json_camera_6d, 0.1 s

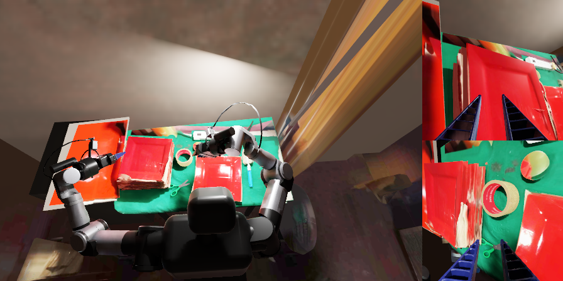R -76 76 1119, -63 21 75, 77 25 59, 31. L -461 65 1135, 50 -37 78, 80 -15 -58, 31. Camera 1159, -1 -49 -87
{"right": {"position": [-0.076, 0.076, 1.119], "rotation": [0.065, -0.946, 0.316, 0.771, 0.249, 0.586], "gripper": 0.031}, "left": {"position": [-0.461, 0.065, 1.135], "rotation": [-0.332, -0.917, -0.222, 0.798, -0.147, -0.584], "gripper": 0.031}}

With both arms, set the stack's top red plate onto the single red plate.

{"right": {"position": [-0.109, 0.084, 1.122], "rotation": [0.073, -0.922, 0.381, 0.741, 0.306, 0.598], "gripper": 0.030}, "left": {"position": [-0.470, 0.068, 1.140], "rotation": [-0.355, -0.919, -0.170, 0.768, -0.183, -0.613], "gripper": 0.030}}
